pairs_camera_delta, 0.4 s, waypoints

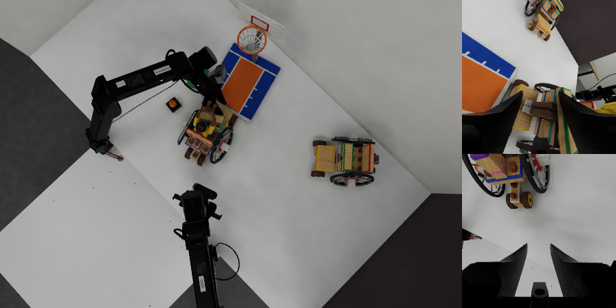R -115 155 1098, -6 -27 96, 86 47 19, 44. L -32 -166 1111, 59 65 48, -13 67 -73, 65. Camera 1233, 0 -11 -99

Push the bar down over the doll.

R: position x=+0 y=+1 z=+0 rotation rx=+0.2 ry=+0.1 rz=-0.1 grip=+1 | L: position x=+2 y=+8 z=-3 rotation rx=+0.4 ry=-0.1 rz=-0.6 grip=-1
